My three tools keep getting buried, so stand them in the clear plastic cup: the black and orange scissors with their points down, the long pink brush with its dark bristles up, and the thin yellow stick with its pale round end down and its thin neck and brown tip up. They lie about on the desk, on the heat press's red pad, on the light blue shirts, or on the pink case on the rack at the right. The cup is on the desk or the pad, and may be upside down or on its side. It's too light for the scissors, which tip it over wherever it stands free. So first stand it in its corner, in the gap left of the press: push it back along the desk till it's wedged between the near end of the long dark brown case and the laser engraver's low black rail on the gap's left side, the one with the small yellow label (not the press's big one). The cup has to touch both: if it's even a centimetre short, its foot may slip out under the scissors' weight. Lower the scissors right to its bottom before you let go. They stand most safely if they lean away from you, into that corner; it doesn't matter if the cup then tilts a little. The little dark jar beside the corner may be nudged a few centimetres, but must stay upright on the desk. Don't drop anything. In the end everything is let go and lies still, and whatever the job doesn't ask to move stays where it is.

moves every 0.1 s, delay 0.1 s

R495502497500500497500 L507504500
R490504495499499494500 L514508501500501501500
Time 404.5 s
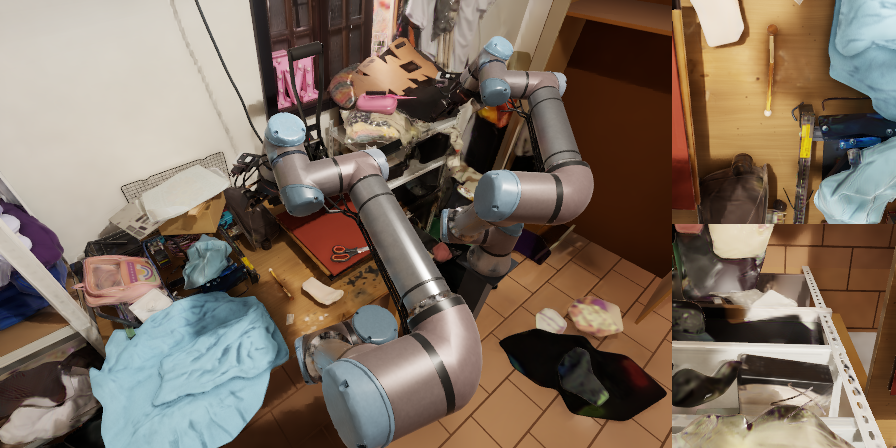C544 R591659552468587537423499436088 L453662432470590533423498436088

R478511487498497487500 L533520503499503501500
R467517479497495482500 L550530505499505502500
R459526466497488480489 L569540508499506502500
R454535455496483480489 L581547511500507503500
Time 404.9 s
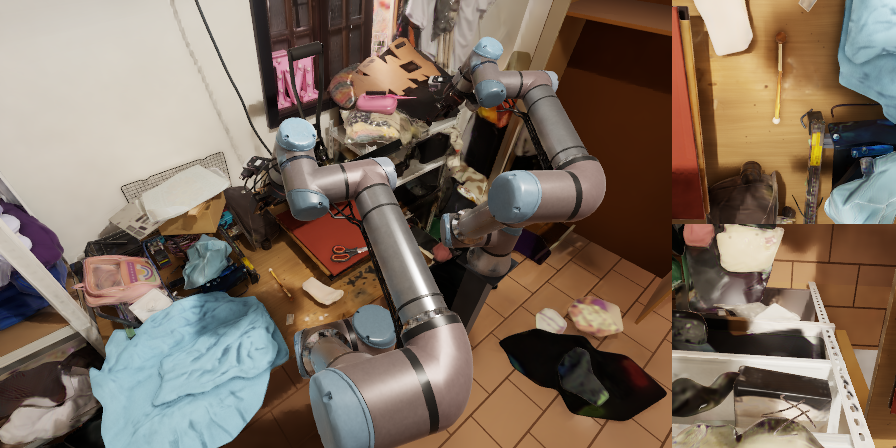C544 R586662549475590535425504435088 L460666432470590533422497438088

R459543443495475487478 L589551514502507503500
R466551434494469494478 L593553517503507503500
R472556428494464502476 L595553520505507503500
R477559424493461508479 L596553521506506503500
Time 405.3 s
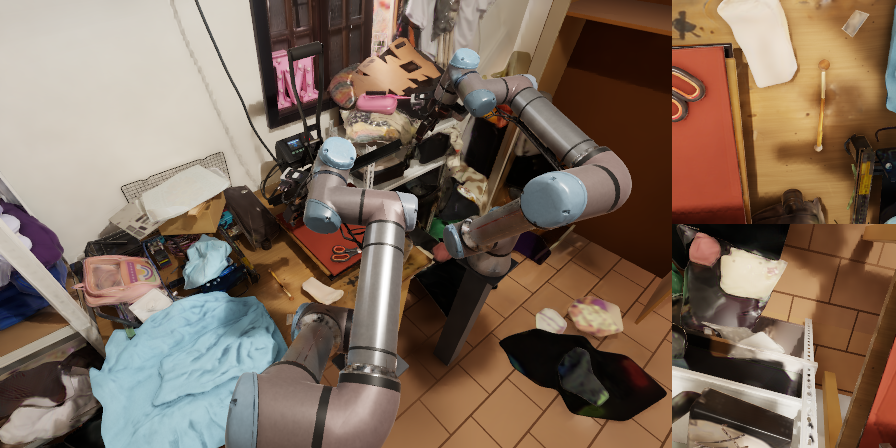C544 R576671536481594527439510421073 L481678436470589535419495442088

R477559428492462510482 L597552522507506503500
R477559434492464510485 L598551523508505502500
R480549448493471508492 L599551523510505502500
R483540460494477506494 L599551522511505502500
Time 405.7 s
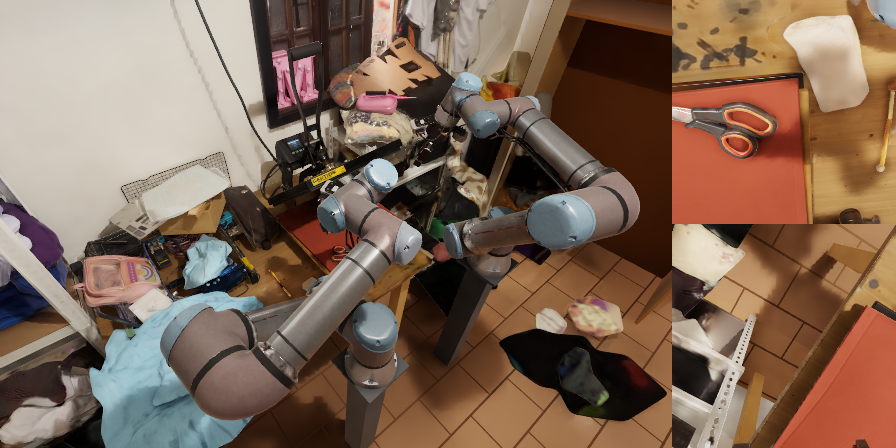C544 R571686519468594513466501406054 L505691442470586540416496446088

R488527474496485504500 L600551521512504501500
R493517485497491502500 L600551519512504501500
R496509492498495501500 L601551518512504501500
R498505496 L601552517512504501500
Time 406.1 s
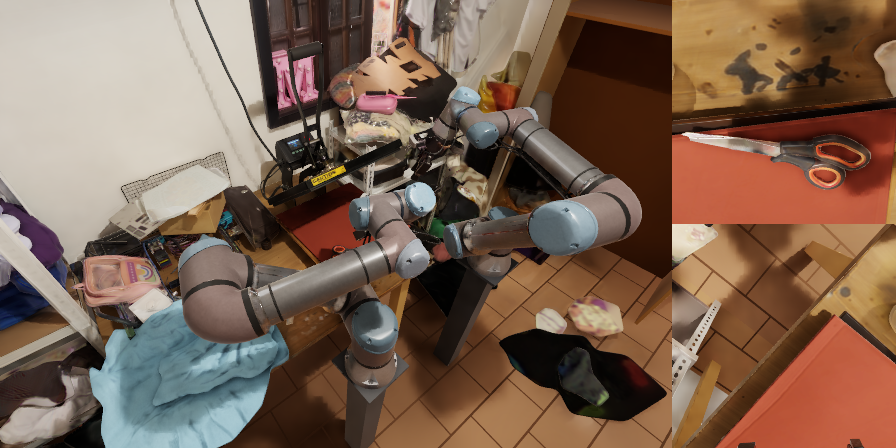C544 R568693511463593504481496402050 L529703448470582549414500449088

R499502498 L596550516512504501500
R499501499 L592548515512504500500
L575540512510503500500
L559532509508503500500
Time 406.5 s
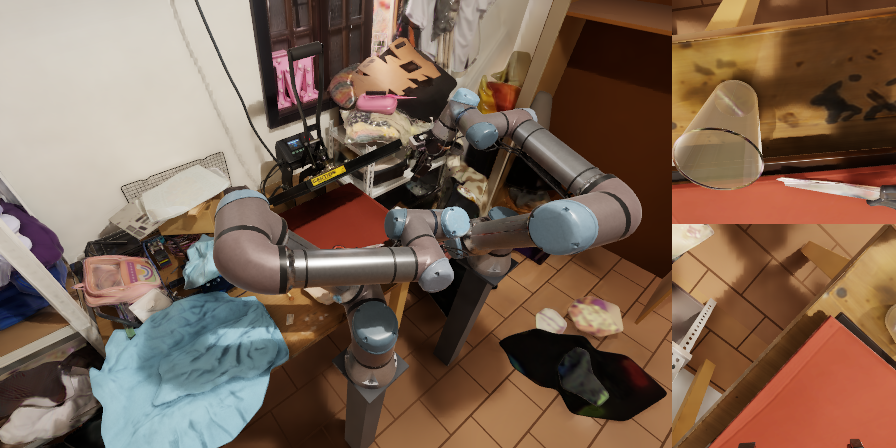C544 R567694511463593503482496402050 L552715452471576558412504452088

L539521506505502500500
L523513504503501500500
L512507502
L506504501
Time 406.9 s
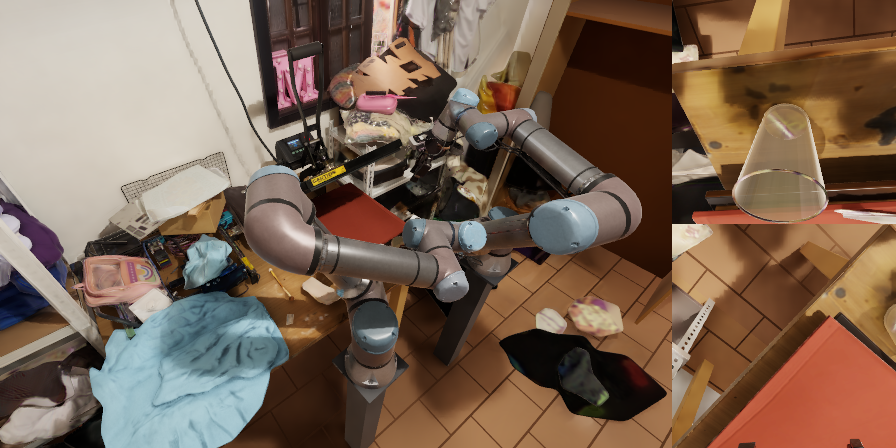C544 R567694511463593502483495402050 L563721454472573562412506454088

L503502500
hold
hold
hold
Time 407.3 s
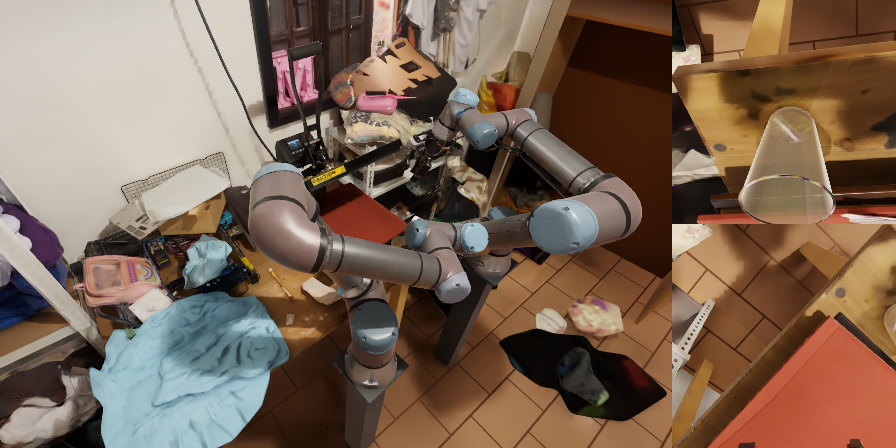C544 R567694511463593502483495402050 L564722455472573563412506454088

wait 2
L499504502
L498508505
L497519511500500502500
L495529517499499503500
L491540525499499504500
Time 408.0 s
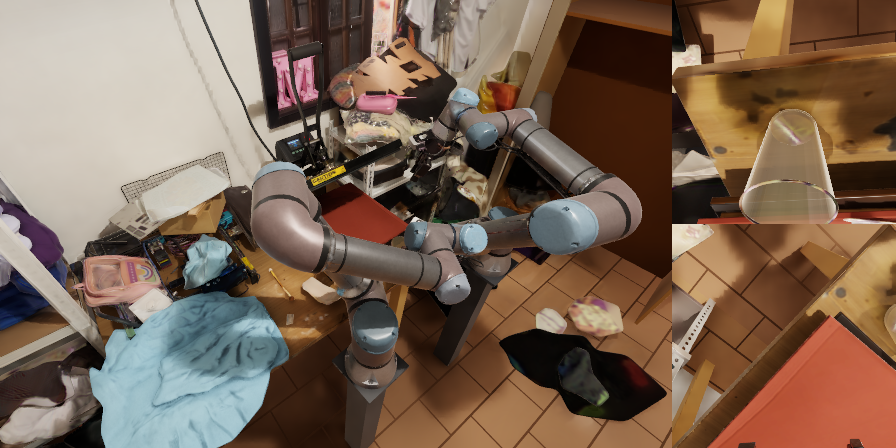C544 R567694511463593502482495402050 L564724456472573563412506454088

L488548531499498505500
L486550533499498504500
L484549534499498504500
L485541529499499503500
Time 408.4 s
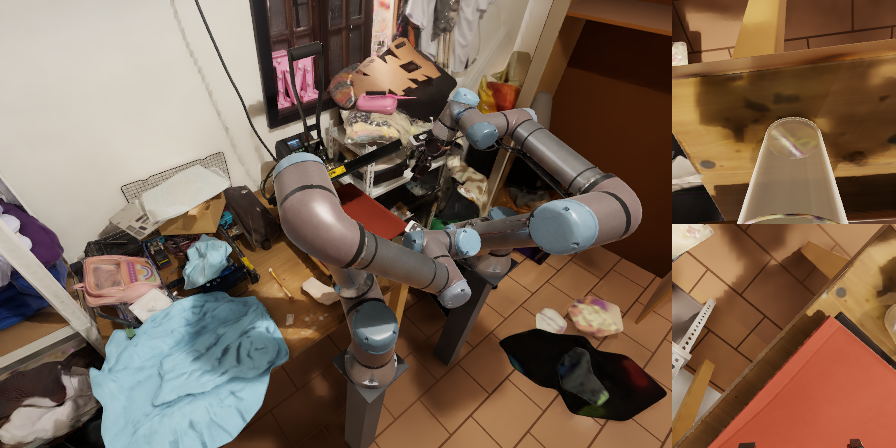C544 R567694511463593502482496402050 L562734462469572562412503453088

L486533525
L489523518
L492516513
L494510508500499501460
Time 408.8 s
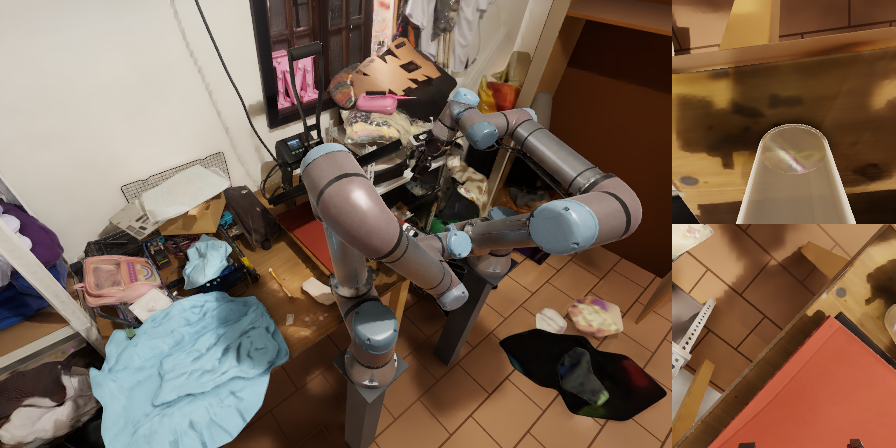C544 R567694511463593502482496402050 L559743468467572561412501452088

L496506505500499501460
L498503503500499501460
L498502502
L498496500499500500470
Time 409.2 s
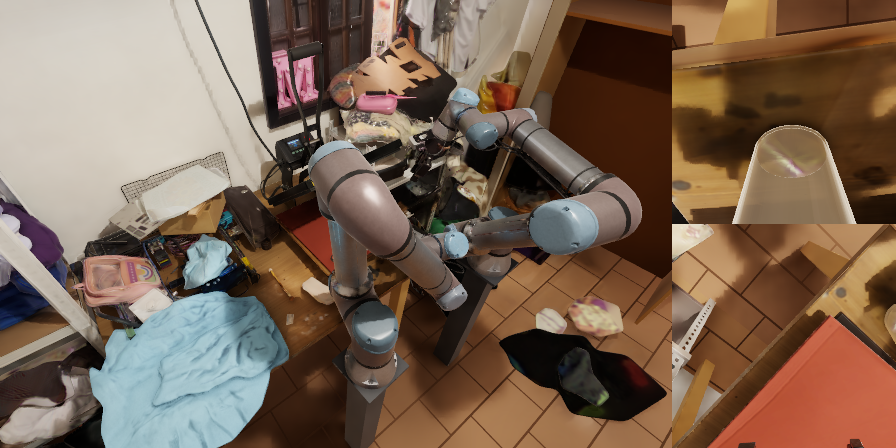C544 R567694511463593502483496402050 L558745470466572561413500452074

L498491498499500500473
L491477490496498500473
L485463483494497500473
L469450474491494500490
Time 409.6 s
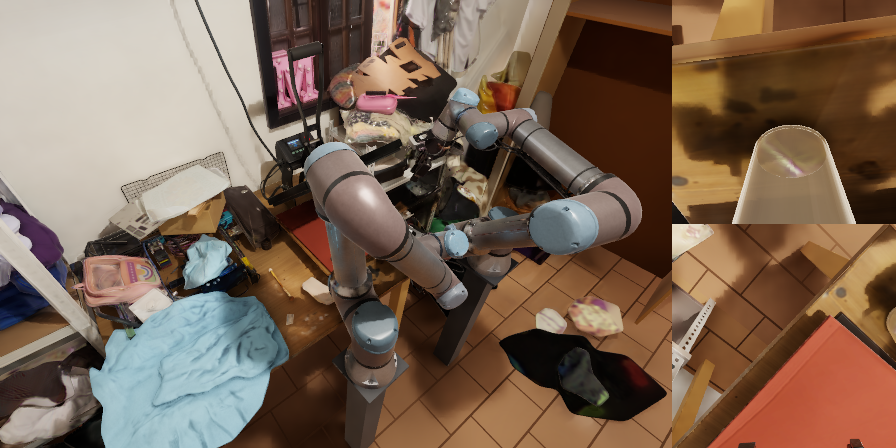C544 R567694511463593502483496402050 L557743469466572560413499451073

L455441467488492501490
L438440466488489502490
L424442467489487504490
L412450473492486505490
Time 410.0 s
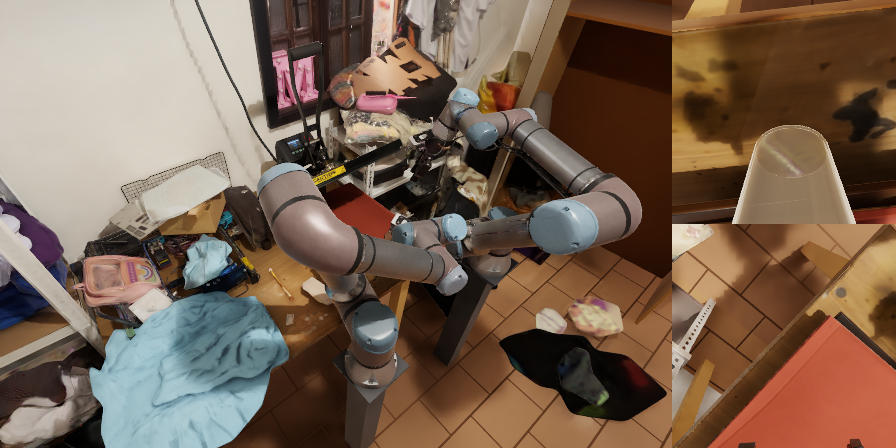C544 R567694511463593502483496402050 L548730462462577551416494446073

L403457478494485506490
L397466485498485507490
L393474490500485507490
R496503493501498501500 L391482496503485507490
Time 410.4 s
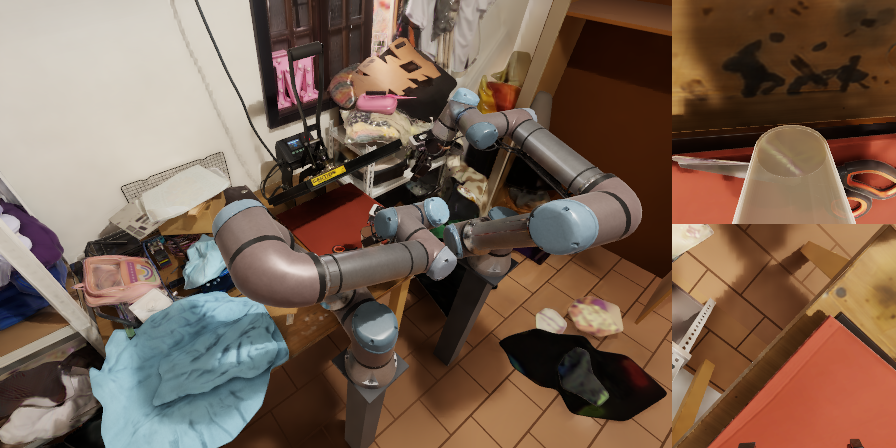C544 R567694511463593502483496402050 L525719457452577542424487437073

R491505485502496503500 L389489500505485508490
R477512468503490505500 L388497504507486507490
R464519452503485506500 L389502506509486507490
R449528438503480507500 L389508509510486506490
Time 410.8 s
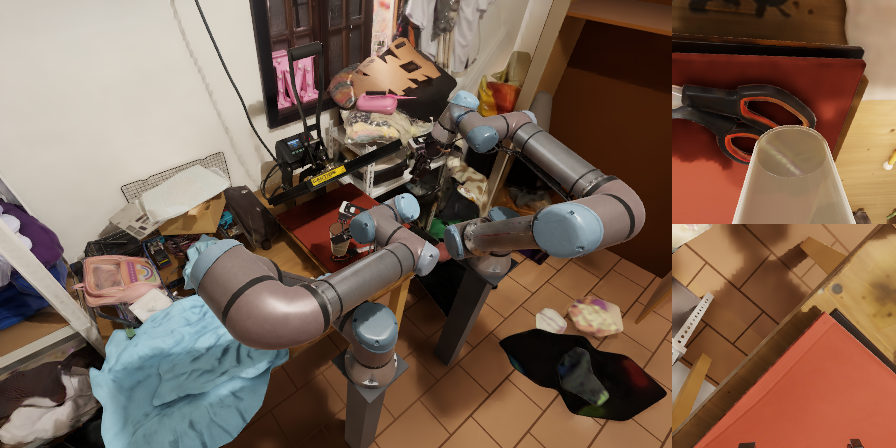C544 R565695507461592502486496401050 L499716457443573538433485427073

R439536428502477507500 L389512510510487506490
R432542422501475507500 L390519511510487504490
R428545419501474507500 L391524511510487503490
R429544420500474507500 L394532512509487500490
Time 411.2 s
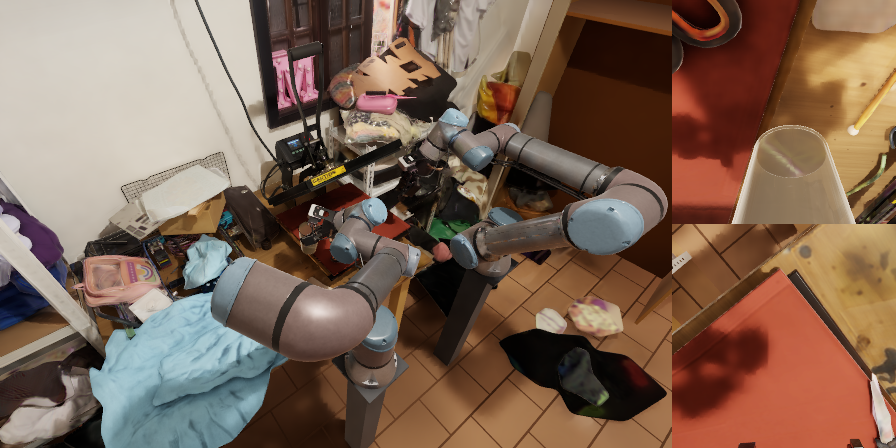C544 R551703492456590497504498400050 L474719460436567537442489420073

R431543421500475507500 L395539513509487498490
R443536434500479506500 L399549515506488494490
R455529446500483505500 L402557516504488492490
R471519464500489503500 L416558516502490491490
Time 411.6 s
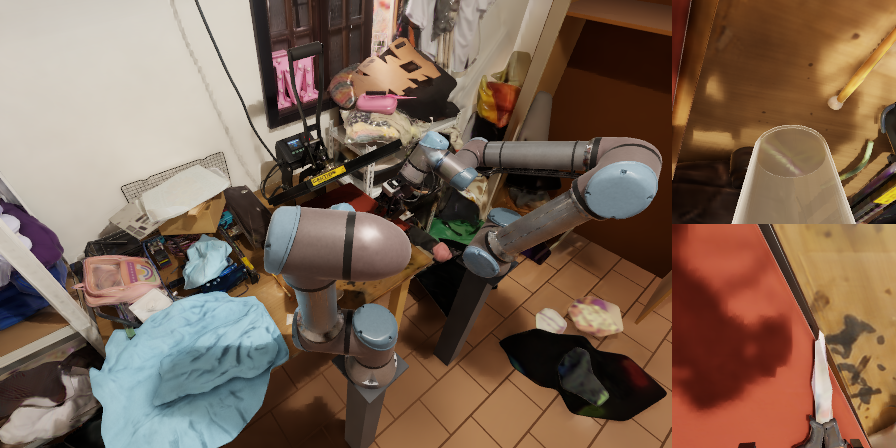C544 R535713474452587487525499403050 L451727463433566534450495413073

R483512478500493502500 L432557513501492491490
R491506488500497501500 L453545509500495493490
R496503494 L470533506500497495490
R498501497 L483520504500498497515
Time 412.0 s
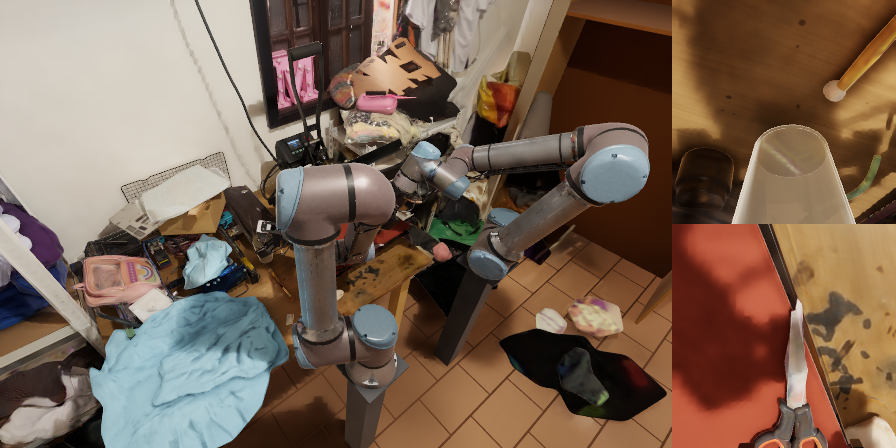C544 R530716467452586484532500405050 L434740466436570530457499410073

R499501498 L492511502500499498515
L496505501500500499515
L499501501500500499515
L504495498500500499514
